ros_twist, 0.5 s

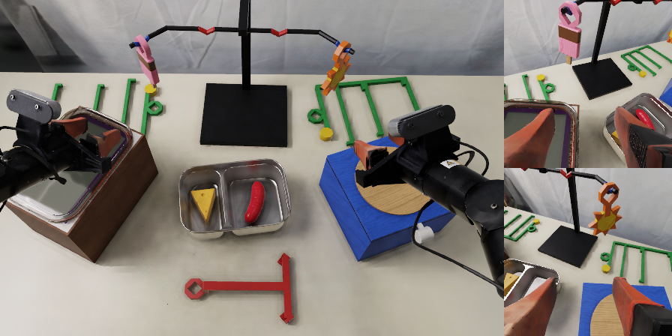R 358 -215 285, 78 38 -50, 41 -91 -5, 58. L 383 227 271, 75 -44 -49, -44 -89 13, 58. Camera -20 -20 849, 50 0 -86, 1 -100 0

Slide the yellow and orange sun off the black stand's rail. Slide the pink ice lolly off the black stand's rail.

right_twist: {linear: {x: 0.148, y: 0.009, z: 0.025}, angular: {x: 0.03, y: -0.08, z: 0.37}}
right_gripper: {position: 0.058}
left_twist: {linear: {x: 0.133, y: -0.003, z: 0.029}, angular: {x: -0.05, y: -0.24, z: -0.39}}
left_gripper: {position: 0.058}
